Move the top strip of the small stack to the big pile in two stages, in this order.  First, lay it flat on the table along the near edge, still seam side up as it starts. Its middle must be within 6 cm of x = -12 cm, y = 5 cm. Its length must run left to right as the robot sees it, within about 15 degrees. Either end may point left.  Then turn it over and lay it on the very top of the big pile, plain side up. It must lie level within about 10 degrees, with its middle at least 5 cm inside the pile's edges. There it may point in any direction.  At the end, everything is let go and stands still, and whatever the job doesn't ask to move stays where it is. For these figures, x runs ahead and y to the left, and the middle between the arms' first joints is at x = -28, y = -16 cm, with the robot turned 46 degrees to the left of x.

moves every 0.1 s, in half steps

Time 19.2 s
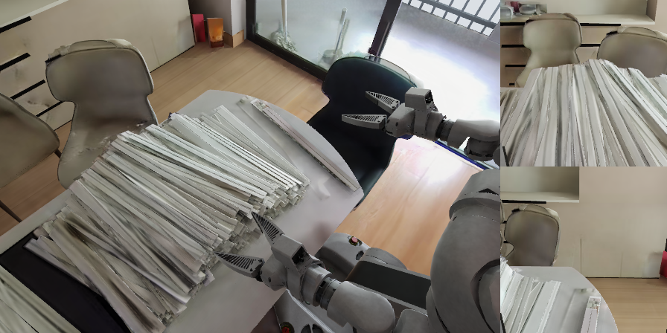C555 R579678429430532564567498574119e686633304 L492681327428535560564501577119e615629220

R508524485496502498460
R518546472495504495460
R524562465493504493460
R527566463493504491485
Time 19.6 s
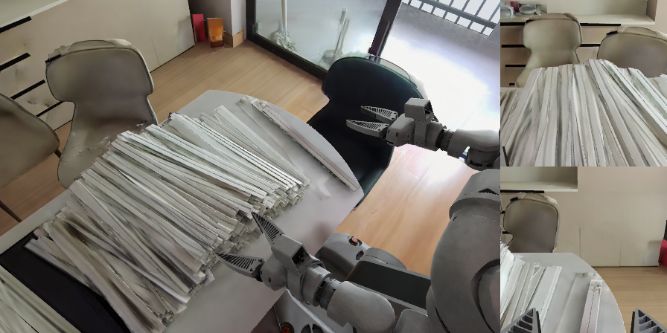C555 R582686424432536564568499573063e686628302 L492681327428535560564501577119e615629220

R527566461491506491492
R519544474495504495500
R519542476495504495500e510482501
R522554468493504493500e510482499
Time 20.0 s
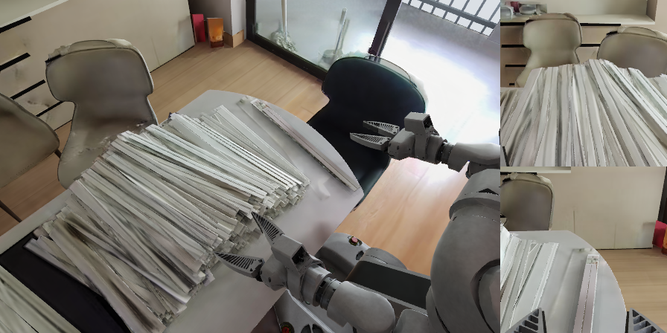C555 R586696418435541564570500571059e687624301 L492681327428535560564501577119e615629220

R523564458491502491500
R517542474495502493500
R517542474497504496500
R520552468495504495500
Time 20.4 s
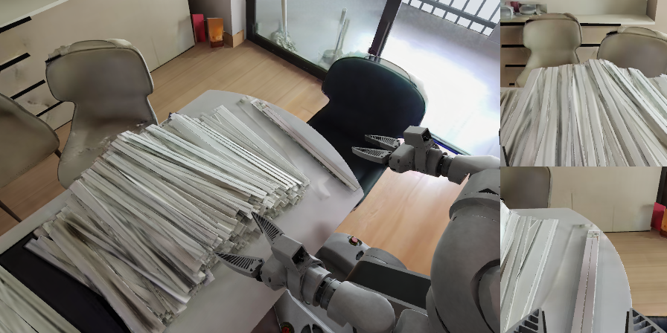C555 R589705412438546563572500570059e687621300 L492681327428535560564501577119e615629220

R525564461493504493500
R517542474495504493500
R517542474495504493500
R522554468493504493500e504498502
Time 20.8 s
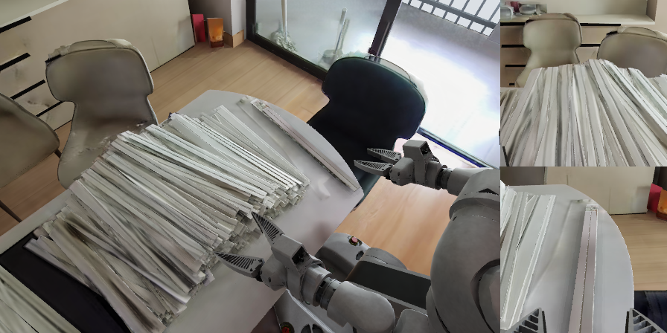C555 R592715406442551563573500568059e686620299 L492681327428535560564501577119e615629220

R525564461493504493500e504500502
R515540474495502495500
R513540475494504497500
R518552468493504495500
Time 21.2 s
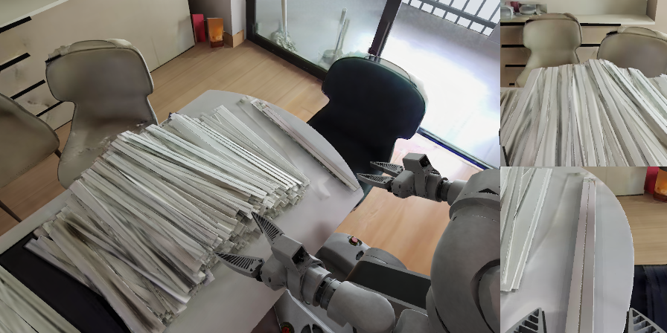C555 R596725400445556561575500566059e686620299 L492681327428535560564501577119e615629220

R520558464493504493500
R513538477497504496500
R510530481496502498500
R510530481496502498500e505508507
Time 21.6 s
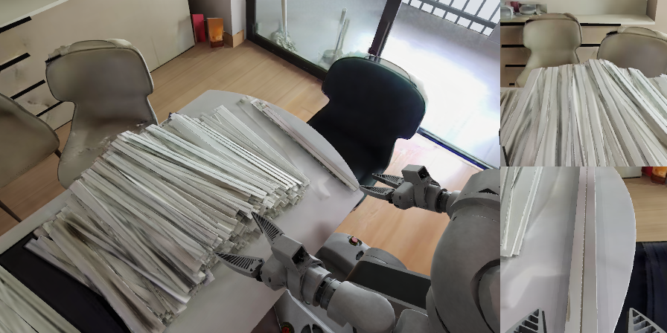C555 R599733395448560560576500565059e685621298 L492681327428535560564501577119e615629220

R510530483496502498500e505508507
R506524485498502498500
R505518489
R503514490498502498500
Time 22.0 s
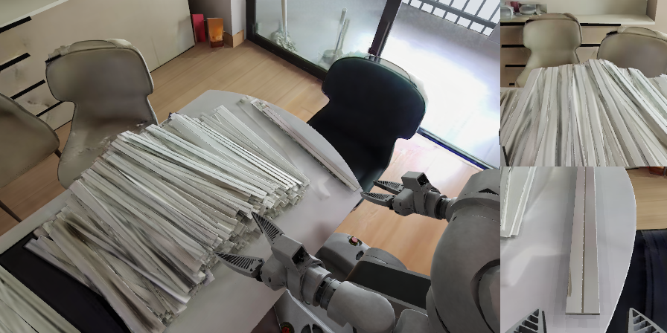C555 R601738392450562560577500564059e685622299 L492681327428535560564501577119e615629220

R503512494
R503510494
R505510495498502498500
R503510494e507504507
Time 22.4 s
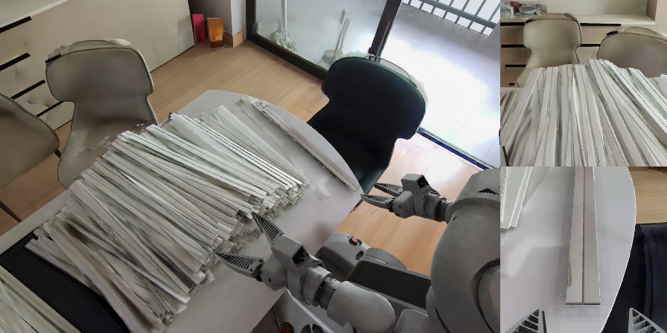C555 R602740391451563560577500563059e685622299 L492681327428535560564501577119e615629220

R503510494e509506507
R501508494
hold
hold
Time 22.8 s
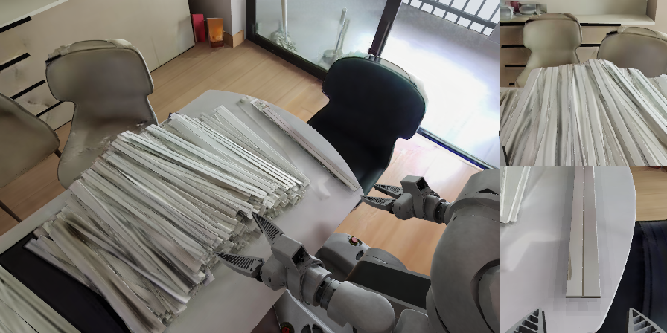C555 R602741390451564560577499563059e686623300 L492681327428535560564501577119e615629220

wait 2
R484516518
R467532538
R469528537
R474518529498502502500
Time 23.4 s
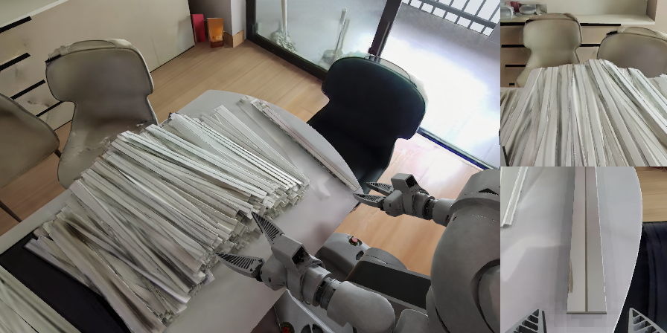C555 R597745395451564560578500563059e683631301 L492681327428535560564501577119e615629220

R479516528
R483510524
R488504519
R495502511e505512511
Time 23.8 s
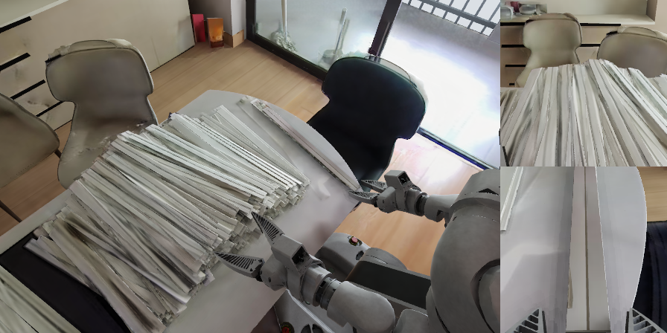C555 R594747398451564559578501563059e681635303 L492681327428535560564501577119e615629220

R497502508e507508509
R499500506502498498460
R500500502500500500460
R500502500500500500460
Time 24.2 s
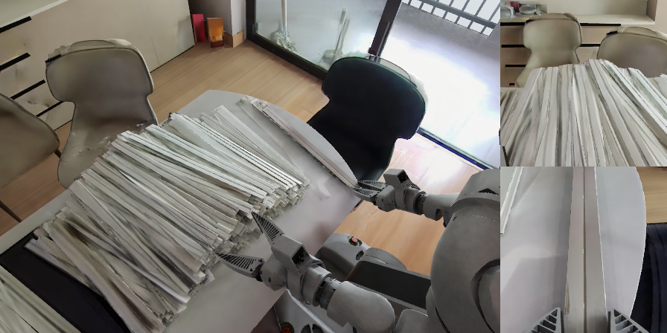C555 R594747399451564560578501563032e682636304 L492681327428535560564501577119e615629220

R500502500500500500468
R502502500500500500468
R502502500500500500468
R500488500
R500476500502500500490
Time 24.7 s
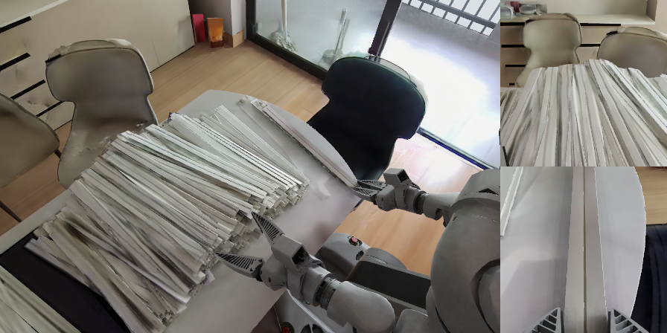C555 R593747400451564560578501563032e682636304 L492681327428535560564501577119e615629220

R500448498504500502490
R502428498506500503490
R504450498
R504482498
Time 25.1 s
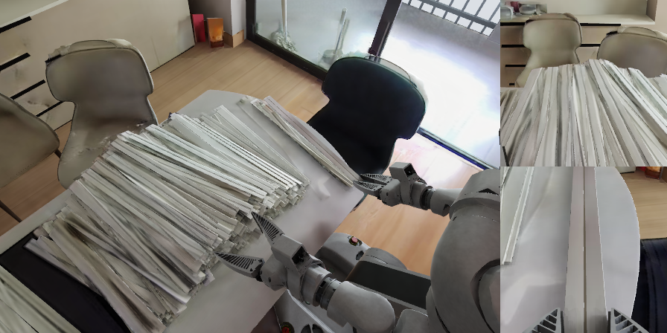C555 R593736400450561561578501562032e684630302 L492681327428535560564501577119e615629220

hold
hold
hold
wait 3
R500480500502490502490
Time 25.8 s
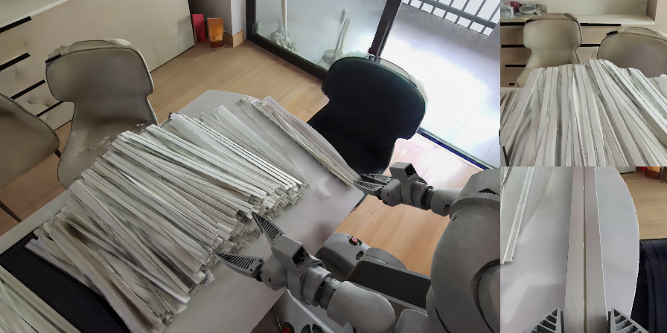C555 R593735400449561561577501563032e686629302 L492681327428535560564501577119e615629220

R498462498505482505490
R498452496507470507490
R497452492505462507490
R495458489503460506490
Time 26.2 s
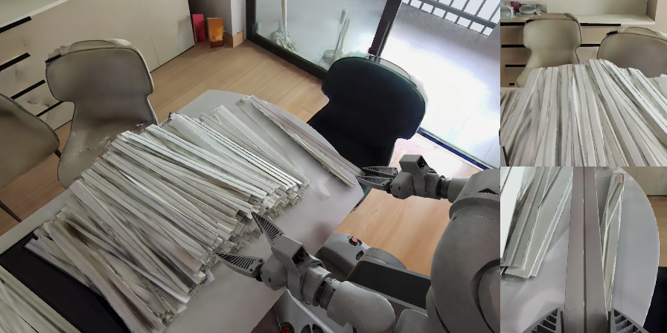C555 R593726400435556552562500578032e695625309 L492681327428535560564501577119e615629220

R492466487503460506490
R492476487502458504490
R494482487502458504490
R494488487502458504490
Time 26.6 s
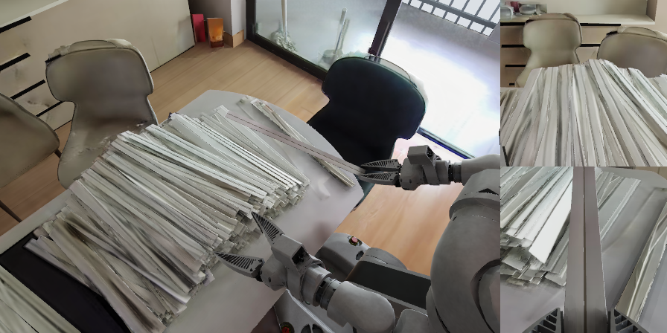C555 R591721398421553532537500593032e705624321 L492681327428535560564501577119e615629220

R494490487500458504490
R491490491500458502490
R489490493502458502490
R489492493502460504490
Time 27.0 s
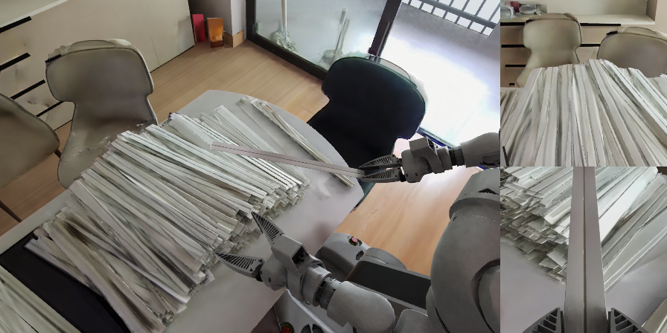C555 R590720396415552510512500599032e710627334 L492681327428535560564501577119e615629220

R489494495502460504490
R488494499502458502490
R488494501502458502490
R488496501502458502490
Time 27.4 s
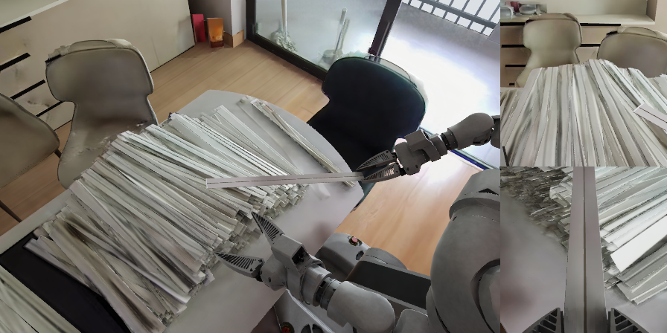C555 R589720393415551486483500599032e712633351 L492681327428535560564501577119e615629220

R488498503502460500490
R485498504502460500490
R485498504502458500490
R483502504502458500490
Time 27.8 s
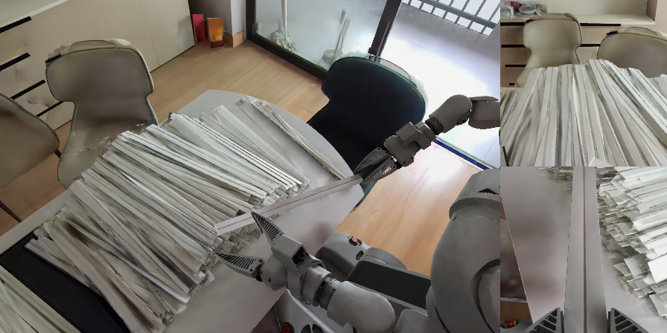C555 R587721392425551459453500588032e706639372 L492681327428535560564501577119e615629220

R483504508502458500490
R483510510504460498490
R480514514506460499490
R478532517508468497490
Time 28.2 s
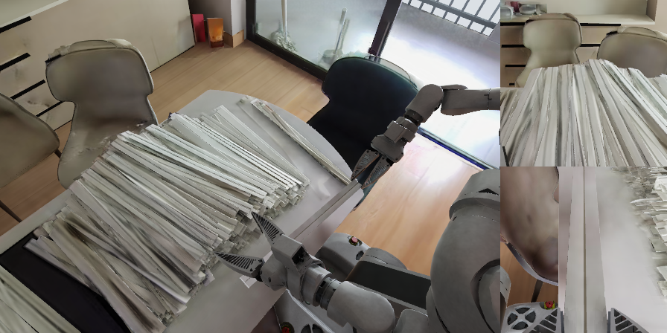C555 R586726389440554440430502571032e697645389 L492681327428535560564501577119e615629220

R475548527510478497490e441518571
R479560526511492495490e460512544
R480562534515502496490
R485536520508504497490
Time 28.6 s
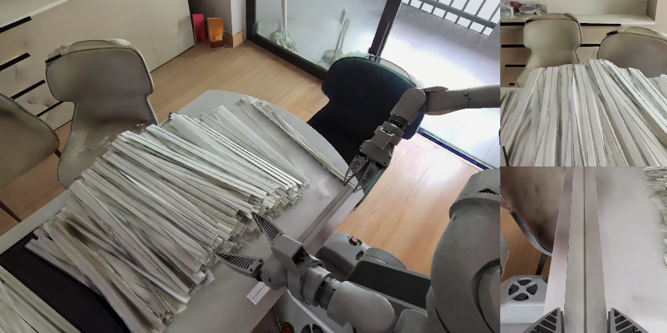C555 R583737392446559440426500567032e690648397 L492681327428535560564501577119e615629220

R491530511504504497490
R493542507504504497490
R493542507504504497490
R491530509
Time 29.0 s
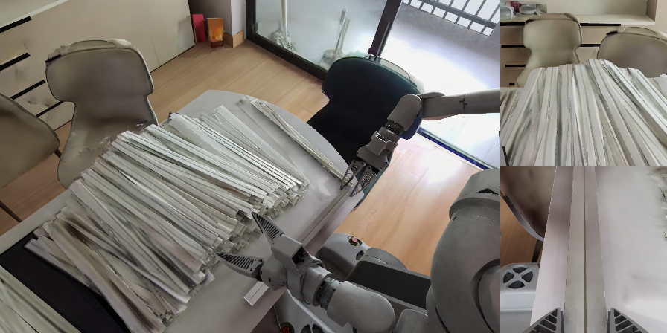C555 R583746393447563443427500568032e688651395 L492681327428535560564501577119e615629220

R493518507
R493510505502500500490e495500507
R496504503e499494510
R495498507
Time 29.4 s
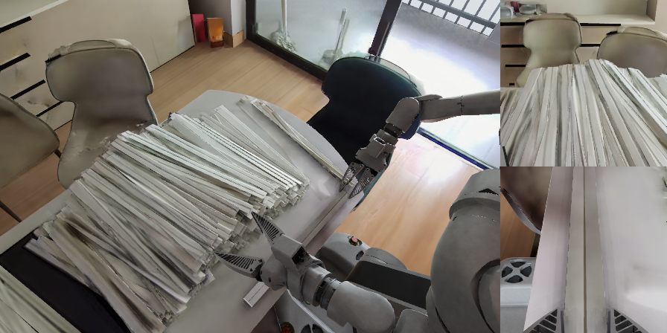C555 R583749393448564444427500568032e687652396 L492681327428535560564501577119e615629220

R495496505500502500523
R496496503500502500523
R494490501500502500522
R494486501500502500505
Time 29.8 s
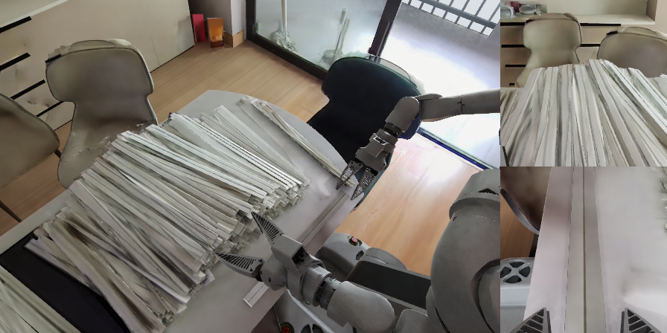C555 R582748393447564444427500568052e687651396 L492681327428535560564501577119e615629220

R476480481
R460474461502500498500
R450480450
R450490450502500496500
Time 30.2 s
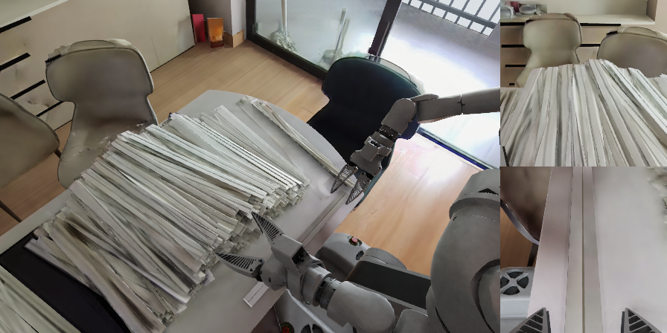C555 R576744386448565445427500569053e688650397 L492681327428535560564501577119e615629220

R449494452
R443494453504500498500
R442498451
R441496455
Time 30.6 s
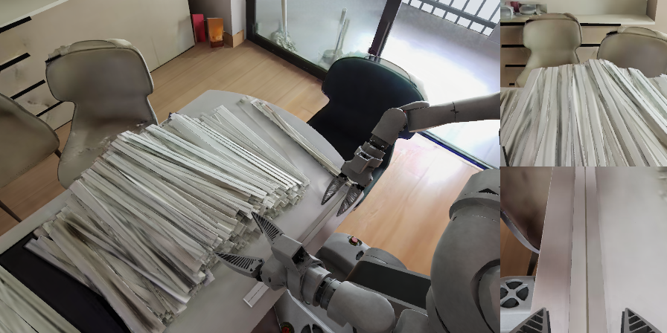C555 R566744374450567446427501568053e684655395 L492681327428535560564501577119e615629220

R441496457502502500500
R439498454
R439496454504500500500
R439498456
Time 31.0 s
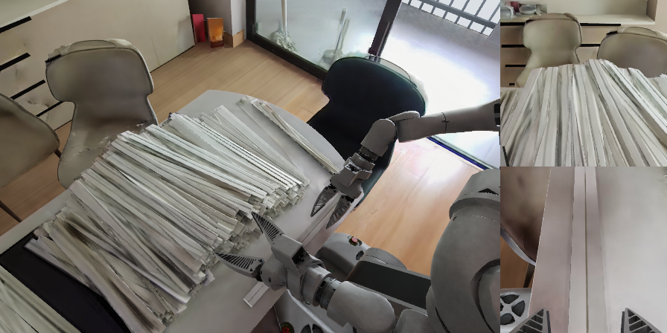C555 R557745365451568446427501568053e680661392 L492681327428535560564501577119e615629220

R437498456
R441498459
R455496472
R464496480
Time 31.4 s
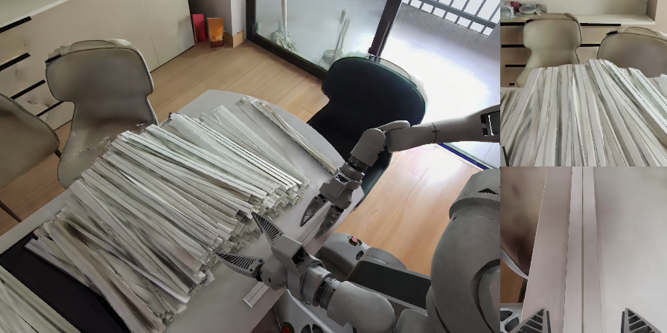C555 R547746356450569447427500568053e672667389 L492681327428535560564501577119e615629220

R468500480
R470500480
R474500485
R479500489
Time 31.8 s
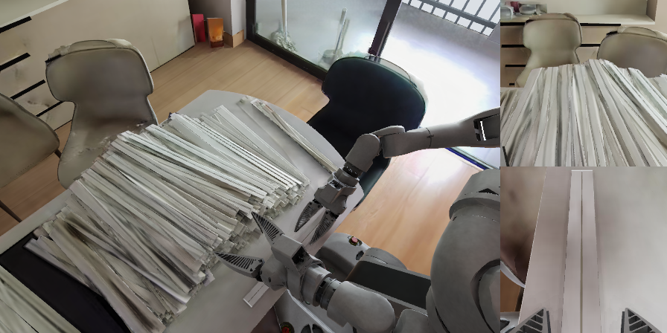C555 R543746351450568447427500568053e669670387 L492681327428535560564501577119e615629220

R483500492
R487502494
R488502497
R488502497
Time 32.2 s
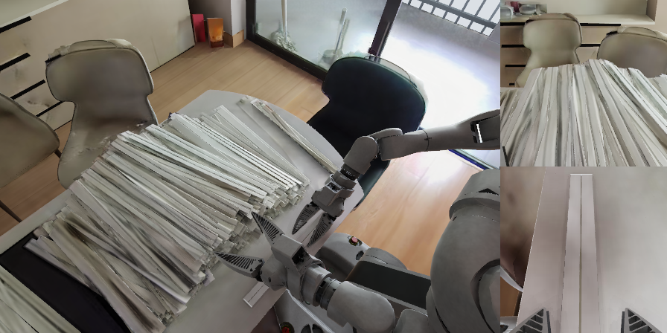C555 R541746350450568447427500568053e667671386 L492681327428535560564501577119e615629220

R487502494
R488500497
R492500501
R496500503
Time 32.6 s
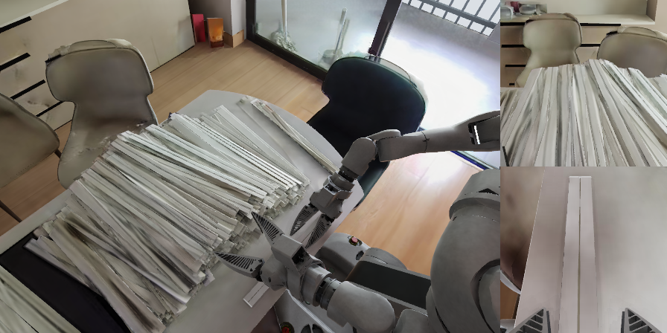C555 R539746349450568447427500568053e666672385 L492681327428535560564501577119e615629220

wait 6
R502504498500500498500
R505508495
R505510495
R507510495500500498500
